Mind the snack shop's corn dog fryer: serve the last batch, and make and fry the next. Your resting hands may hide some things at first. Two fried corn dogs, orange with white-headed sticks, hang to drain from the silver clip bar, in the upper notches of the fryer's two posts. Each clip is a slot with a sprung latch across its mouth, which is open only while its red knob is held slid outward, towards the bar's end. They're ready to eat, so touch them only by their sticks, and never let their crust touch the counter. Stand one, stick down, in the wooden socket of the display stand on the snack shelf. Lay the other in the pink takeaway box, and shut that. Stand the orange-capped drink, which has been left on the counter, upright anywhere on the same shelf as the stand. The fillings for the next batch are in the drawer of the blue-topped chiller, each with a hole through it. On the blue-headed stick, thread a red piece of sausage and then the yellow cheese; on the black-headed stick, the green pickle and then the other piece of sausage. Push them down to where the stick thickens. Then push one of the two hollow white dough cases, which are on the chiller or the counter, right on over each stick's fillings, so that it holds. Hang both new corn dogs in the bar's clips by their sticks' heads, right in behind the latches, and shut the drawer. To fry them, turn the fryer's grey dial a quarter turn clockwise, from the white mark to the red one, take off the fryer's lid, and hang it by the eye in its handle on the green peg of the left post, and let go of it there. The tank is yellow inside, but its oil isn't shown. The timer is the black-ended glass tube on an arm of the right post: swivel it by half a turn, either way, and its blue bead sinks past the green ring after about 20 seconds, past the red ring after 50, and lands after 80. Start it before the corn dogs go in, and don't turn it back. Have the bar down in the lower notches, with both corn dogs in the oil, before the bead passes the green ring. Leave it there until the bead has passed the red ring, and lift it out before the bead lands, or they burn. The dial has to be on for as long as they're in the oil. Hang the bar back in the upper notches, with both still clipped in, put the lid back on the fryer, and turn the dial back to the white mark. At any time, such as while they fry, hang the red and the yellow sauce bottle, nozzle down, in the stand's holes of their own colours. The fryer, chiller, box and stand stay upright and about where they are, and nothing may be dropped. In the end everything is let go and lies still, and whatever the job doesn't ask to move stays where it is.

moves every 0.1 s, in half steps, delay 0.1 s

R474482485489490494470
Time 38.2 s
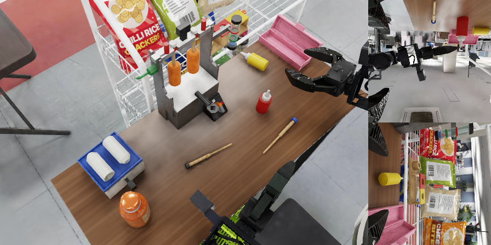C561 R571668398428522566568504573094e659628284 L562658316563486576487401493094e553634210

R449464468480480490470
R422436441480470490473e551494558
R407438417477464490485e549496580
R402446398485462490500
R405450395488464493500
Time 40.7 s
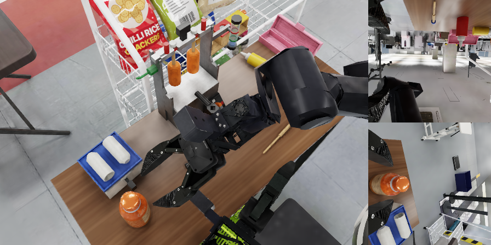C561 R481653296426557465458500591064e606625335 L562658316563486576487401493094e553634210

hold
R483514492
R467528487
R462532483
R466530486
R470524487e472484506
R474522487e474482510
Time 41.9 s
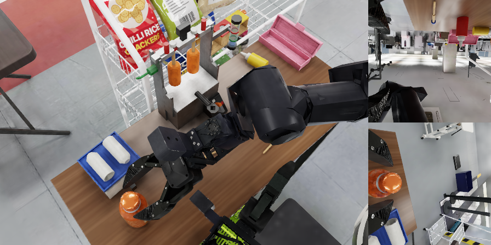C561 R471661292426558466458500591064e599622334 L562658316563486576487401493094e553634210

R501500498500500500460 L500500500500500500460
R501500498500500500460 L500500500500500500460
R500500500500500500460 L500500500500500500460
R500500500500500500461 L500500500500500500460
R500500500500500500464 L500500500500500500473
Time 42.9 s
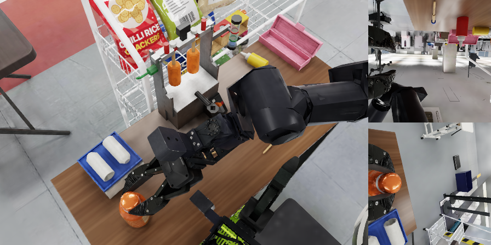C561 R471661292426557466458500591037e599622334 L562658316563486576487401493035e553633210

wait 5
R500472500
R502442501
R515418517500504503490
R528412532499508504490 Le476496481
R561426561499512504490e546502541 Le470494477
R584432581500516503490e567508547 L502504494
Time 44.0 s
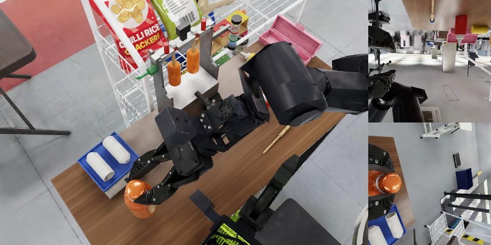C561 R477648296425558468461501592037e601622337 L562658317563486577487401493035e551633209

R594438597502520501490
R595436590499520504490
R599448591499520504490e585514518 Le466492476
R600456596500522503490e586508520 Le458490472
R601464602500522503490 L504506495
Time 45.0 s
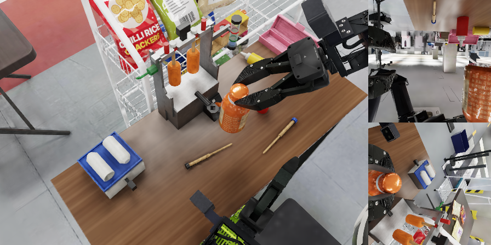C561 R528631342419558496496501600037e645625343 L562658316563486576487401493035e542631202

R595490615502526501490e643434518
R593494624503528500490 Le474492487
R585496622501526498490 L467508497499486514500e490482461
R578496627500526500490e578450488 L436516491496472528500
R569496636502526501490e559456493 L400522485493458545500
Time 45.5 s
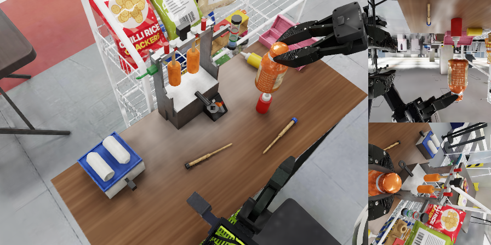C561 R550629370419558513517501599037e672613344 L558659317559491580495400492035e542629198

R567500639501524498490 L379528479488450557500
R555500640500524500490 L369526476485450564500
R547498644502526501490 L372526476481452564500
R537502644502524501490 L370520477478456564500
R530502646502522501490 L372520478472458565500
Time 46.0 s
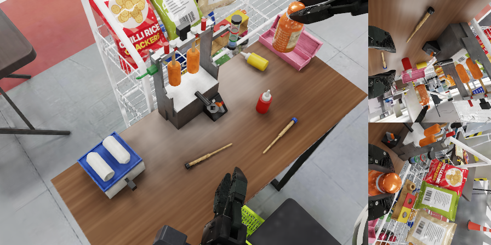C561 R564631404424558530537501593037e679606345 L525667312516525595548413515035e555620184

R520508646502522501490 L371518483468462564500e514486486
R512512644502522501490 L374516485465466561500e489498494
R493518642502522501490 L380516487457472561500
R482522643502520501490 L381514490454474558500
R468526635502518501490 L394506498459480546500
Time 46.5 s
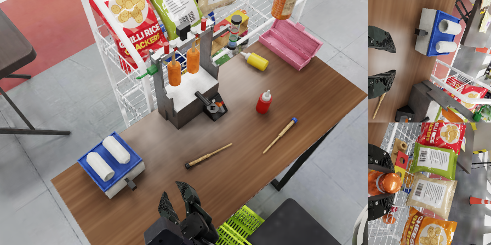C561 R568636440432558544554500584037e670603355 L490675305463553577573466559035e558619184

R462528630502518501490 L408506504463484537500
R462532600500512503490 L431506520477492526500e442528538
R471532576500510503490 L453514531490496513500e446522534
R484542546502506501490 L468520534
R489550524 L478518538
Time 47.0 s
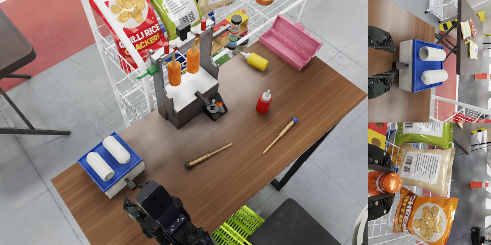C561 R561647465438558552564500577037e652604365 L470680305441558557570501572035e547627193

R496552512 L489508527
R497548508 L500500516
R496530505 L505496509
R498520503 L507498508
R499504504 L507498508e486496492
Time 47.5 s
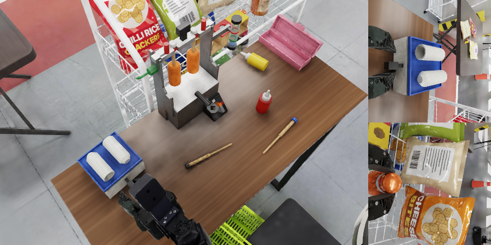C561 R560659467438558552564500576037e648607364 L467682308441558556570501572035e544628197

L507498508e486496492
L503498502
L503498502
hold
hold
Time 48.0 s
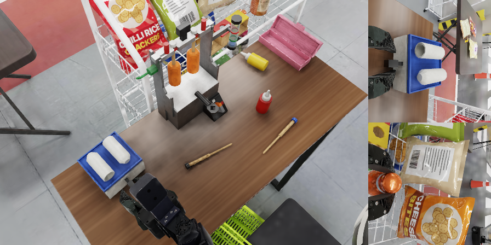C561 R560659467437558553564500577037e647607364 L468681309442557557570500571035e543628196

hold
hold
hold
hold
R499498502500500500517 L500500500500500500466
R499498502500500500517 L500500500500502500466
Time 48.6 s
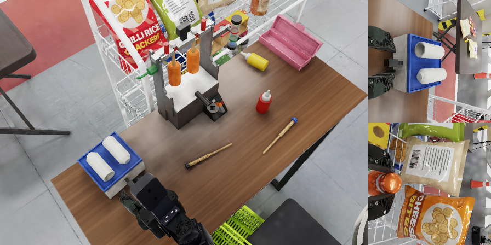C561 R560659467438558553564500576037e647607364 L468681309442557557570500571031e543628196

R498498499500500500516 L500500500500500500474
R500502497500500500508 L498500499500500500487
L498500499500500500486
L498500499500500500486
hold
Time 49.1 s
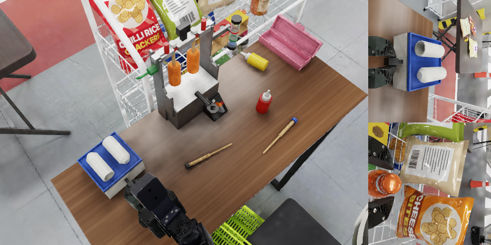C561 R560659468438558553564500577052e648607364 L468681309442557558571500571014e543628195

hold
R512478491
R522456482
R525440474506498499500 L516500482
R522442466510494497500 L533500465
R499456436528480487500 L548500451
R480466416546468480500 L552502447
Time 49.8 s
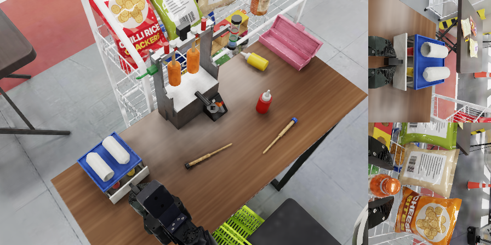C561 R564647461437555554562494578053e658605361 L472681305442557558571499571014e546625191

R459478387557458476500 L554502448
R461484378561458471500 L554502448
R459484371563458471500 L543502458
R459482374565462469500 L533502468
R458484373566466468500 L518502484
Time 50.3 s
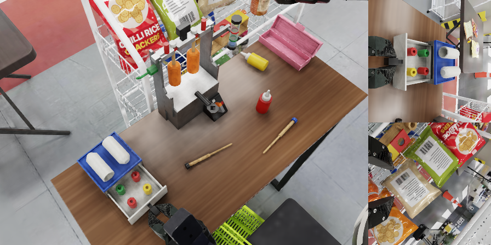C561 R556638437429539559528439574053e675599356 L484681294442557558570500571014e554617180

R456482374566466471500 L508502493
R455484376566470471500
R456486381567474469500e485516503
R451486385566478471500
R468498427536488483500
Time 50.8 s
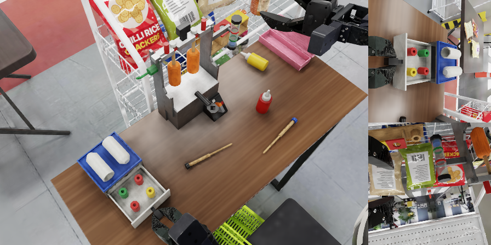C561 R546631409423521560492403522053e676596357 L485681292442557558570500571014e555616179

R469500433535490484500
R479490456533492488500
R468506437536490483500
R477498461534496486500
R466506440539494482500
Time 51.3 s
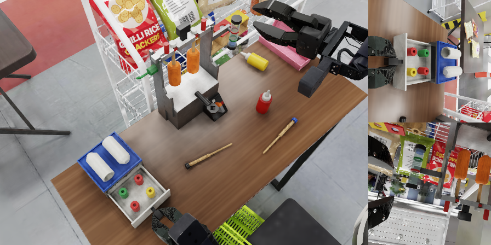C561 R538629394420511559477403488053e669603357 L485681292442557558570500571014e555616179

R477500461534496486500
R464510446542494482500
R473502466534498486500
R458512447542496482500
R443506440565498475500
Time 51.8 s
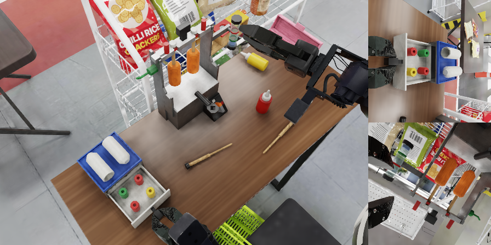C561 R531628383419501559466418455053e659612355 L485681292442557558570500571014e555616179

R427520428573500471500
R422524444573504471500e428548469
R417530450573506471500e425544466
R423532468565510475500
R429532477557510479500
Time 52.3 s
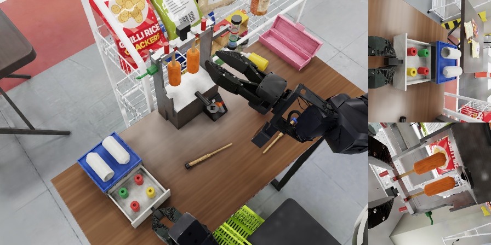C561 R512632366418483555450472418053e643622349 L485681292442557558570500571014e555616179

R446522485541508486500
R460518489529506489500
R481510495515504494500
R493504499
hold
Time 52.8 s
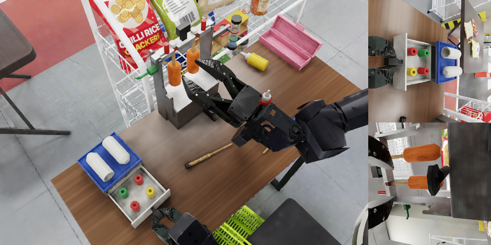C561 R502636363420476554444500417053e631625346 L485681292442557558570500571014e555616179

hold
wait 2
L500500500500500500516
L500500500500500500516
L500500500500500500515
L500498503500500500507
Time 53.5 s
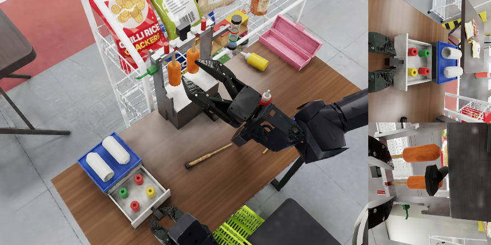C561 R502637363419476554444500417053e631625345 L485682292442558558570500571025e555616179

hold
L499496502
L499496502
hold
L508476493
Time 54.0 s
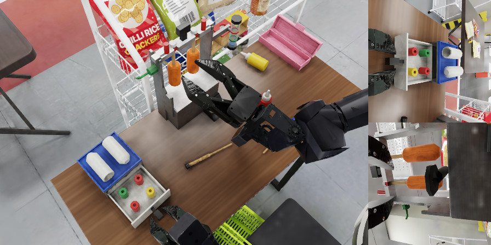C561 R502637363419476554444500417053e631625345 L485682292442558558570500571029e555615178

L515454484
L517440501502506501500
L515440520502512501500
L510426559503520502500
L505418588506528502500
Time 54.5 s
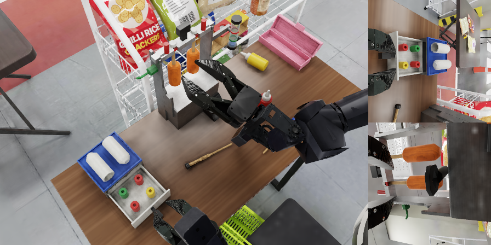C561 R502637363419476554444500417053e631625345 L489669294446557562575499566029e553613176

L497406607509530505500
L494406608511530506500
L496402609512530507500
L494404608512528507500
L496402609512528507500
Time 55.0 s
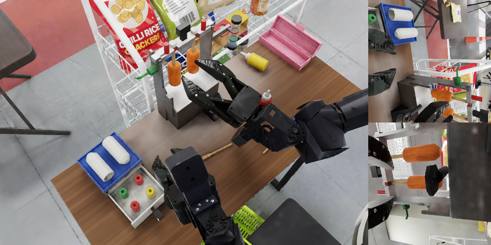C561 R502637363419476554444500417053e631625345 L491649319464552577590497544029e534622189

L497404607512530507500
L497402607512530507500
L497406607512528507500e420502605
L497412597514524508500
L499422586512522507500
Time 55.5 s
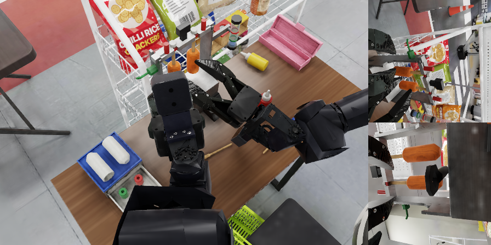C561 R502637363419476554444500417053e631625345 L492628345483543589598498520029e514625212

L500446561509516505500
L497460543506510505500
L500482523
L498492509
hold
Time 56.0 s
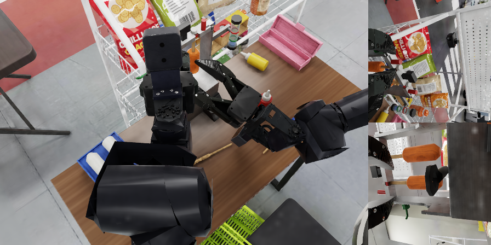C561 R502637363419476554444500417053e631625345 L492617357492537593600500509029e505623223

hold
hold
R500500500500500500477 L498510519498502499496
R500500500500500500477 L497518536
R487494510500500500481 L498516542
R472490519500502500492 L502512537
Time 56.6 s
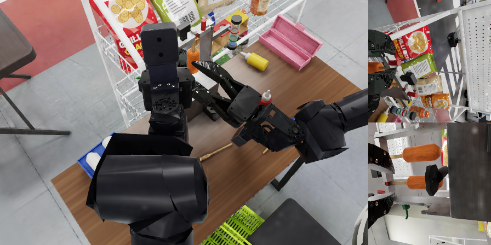C561 R501637363419476554444500417035e630625346 L491620361492538592600500508027e504622226

R469486524 L501506521
R470488525 L503500510
R474492523
R477492520
R487496513
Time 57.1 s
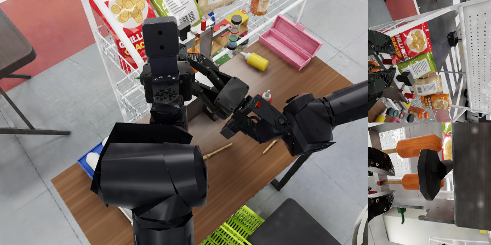C561 R494634368420476555444500417030e625624346 L492621365493538592600500508026e504622229

R497498508
hold
hold
R500502503500502500469 L500500500500502500474
R500502503500502500469 L500500500500502500474
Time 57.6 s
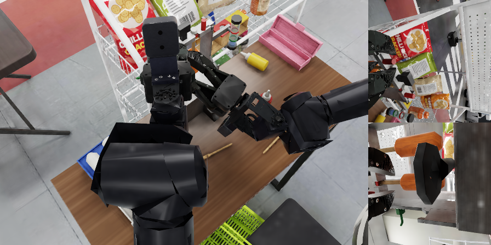C561 R493633369420476555443500418026e624624346 L492621365493538592600500508022e504622229

R499500502500500500478 L498500499500500500482
R500500500500500500492 L498500499500500500490
R500500500500500500492 L498500499500500500489
R500500500500500500492 L501500498500500500489
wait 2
L494500495
R499500502 L489500489
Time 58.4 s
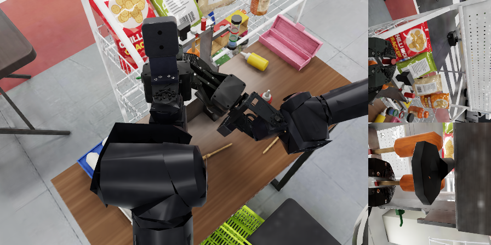C561 R493633369420476555443500418008e624624346 L492621365493538592600500507011e504622229

L484500488
L484500488
R507500495 L491500493
R513500487 L495500496
R516498480
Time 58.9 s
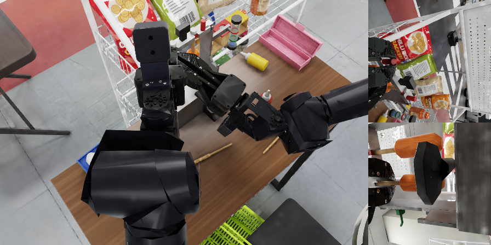C561 R494633369420476555443500418008e624624346 L489621363493538592600500507011e503621226

R520500478
R529500467
R535502456
R530502455 L505500504
R526502464e514496508 L511500509
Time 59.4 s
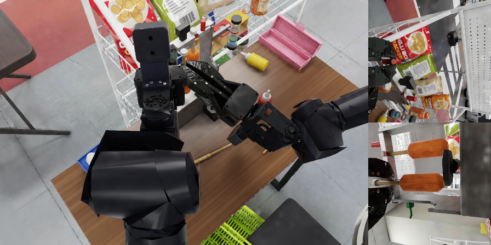C561 R500633362421475556443500418008e629625346 L489621363493538592600500507011e503621226

R515500481e503492512 L514502514
R502498491 L514500514
R498498499 L511500509
L505500504
hold
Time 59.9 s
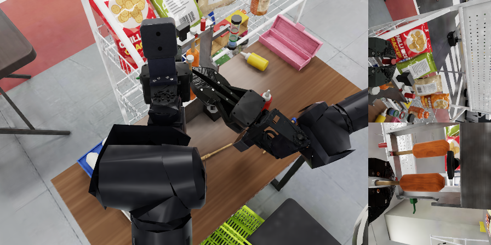C561 R503633358420476555443500418008e631624347 L491621365493538592600500508011e504622228

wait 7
R506504502485496506492 L500500500500500500514
R511508506469494511492 L500500500500500500513
R520516513450490519492 L502492481500500500512
R526518515436486523492 L504484460500500500506
R532522518429488526492 L502484456
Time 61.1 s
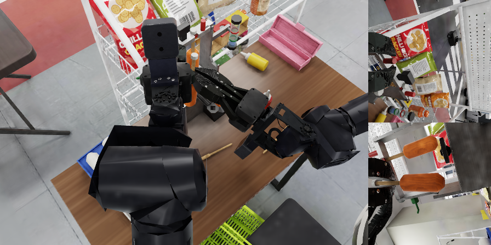C561 R505635360419483556450471418008e634625346 L492620363493538592600500507022e504622227

R532520518428488527492 L500488462
R533518516428490527492 L499494479
R536518518428494527492 L497498490
R537518514426496526492e554498489 L500502497
R539516518426498526492e560494489
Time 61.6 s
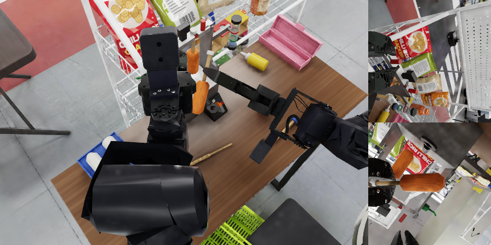C561 R513641365416500554470416454008e644625345 L492617357493537592600500508024e504622223

R543512523426504526492
R543510523425506525492
R544508525426508526492
R550506534426512526492
R553506539427516524492
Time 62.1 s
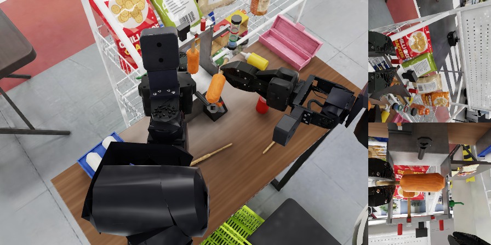C561 R523648371416519551491403521008e659622342 L492617357493538592600500507024e504622222

R558504546430520524492
R563506552430524524492
R570508560431528523492
R576506575431530523492e537506430
R583508585431532523492
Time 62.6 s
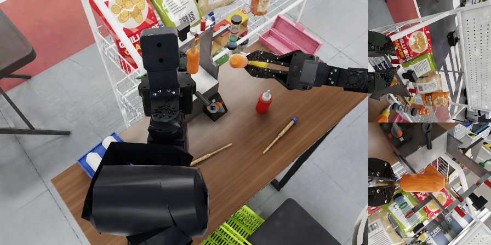C561 R538652381420536548518438576008e671620333 L492617357493538592600500508024e504622222

R572508612440530521492
R556512630446526521492
R497516633461516518492
R445518622474506517492
R401520587482498516492
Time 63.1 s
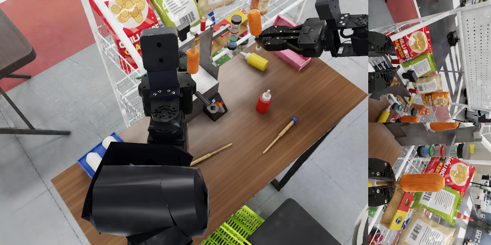C561 R546657407421545542540485591008e665625328 L492617357493538592600500508024e504622222

R384526567487498513492
R385524542491496511492
R397522534494496508492
R424516522495498506492
R445508515
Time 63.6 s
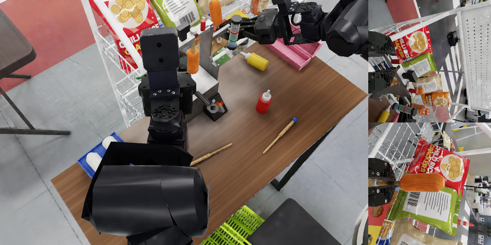C561 R521664420416542535538499592008e641627341 L492617357493538592600500508024e504622222

R474504507
R490498503
hold
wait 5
R499504502
R498508503
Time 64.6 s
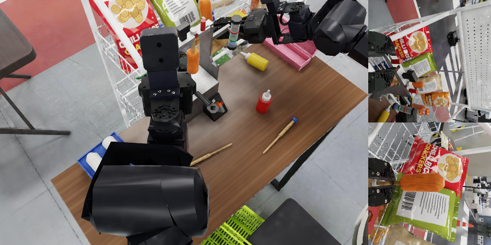C561 R516665422416541535538499592008e635627342 L492617357493538592600500508024e504622222

R496510502
R494510501
R494508501
R494508501
R493506502
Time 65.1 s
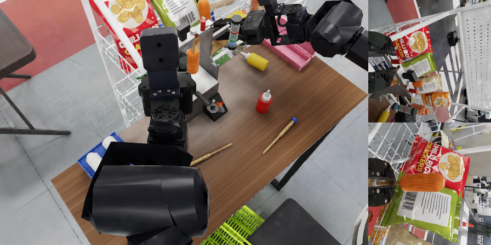C561 R515667423416541535538499592008e633627343 L492617357493538592600500508024e504622222

R494506501e499494512
R497508500e503494510
R503512500
R504520498499498502492
R504524498500498503492
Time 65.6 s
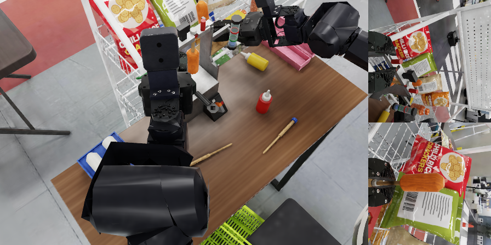C561 R514668423415540535538500593008e633626344 L492617357493538592600500508024e504622222

R506530499500500503492
R504526498502502504492
R505520497
R505512497
R503504500
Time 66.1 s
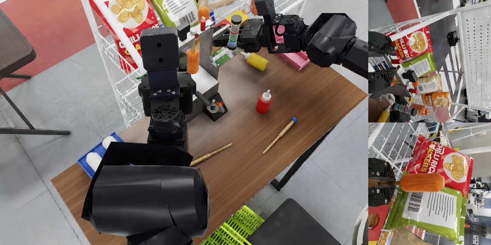C561 R515673422414537535538500593008e632627342 L492617357493538592600500508024e504622222

R503504500
R503504500
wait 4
R500500500498500499514 L506488515497514513500
R500500500498500499509 L512478530495528526500
R522488492500500500507 L528460555479544537500
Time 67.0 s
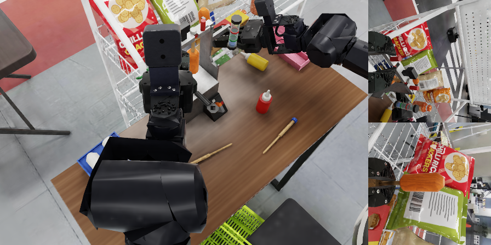C561 R515673422414538535538500593012e634627342 L494617358498539592600505500024e500618226

R545478482 L549456574462552542500
R556476465502502501500 L549448580451552533500
R552474450503504505500 L552464574440552521500
R545470413507508511500 L540482556440544511500
R542468388509512515500 L523496541443538508500e510310630
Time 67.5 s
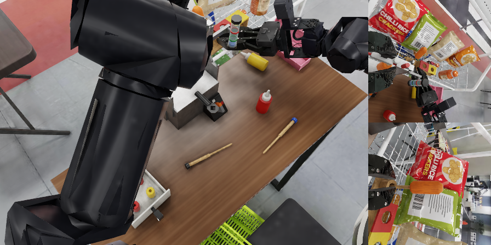C561 R525667414414534539541498591016e646629334 L507613372524572565587514453024e482587255

R534462366511514519500 L503500528461524508500e525368585
R531458367512518520500 L495504516473514505500
R515452364514520524500 L497504508486508502500
R499448365516520528500 L496500505
R466436384518524532500e476506433 L497498500
